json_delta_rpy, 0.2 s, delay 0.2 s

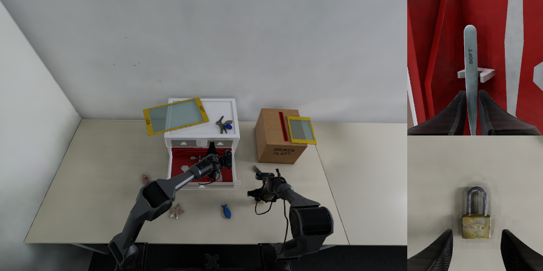R 239 -281 41, 8 -1 -100, -5 -100 0, 43. L 411 -44 117, 57 -7 -82, -82 0 -57, 11. Camera -100 12 1055, 57 -1 -82, 1 -100 2

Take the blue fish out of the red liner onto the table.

{"right": {"position": {"x": -0.2, "y": 0.2, "z": -1.0}, "grip": 0.45}, "left": {"grip": 0.00}}
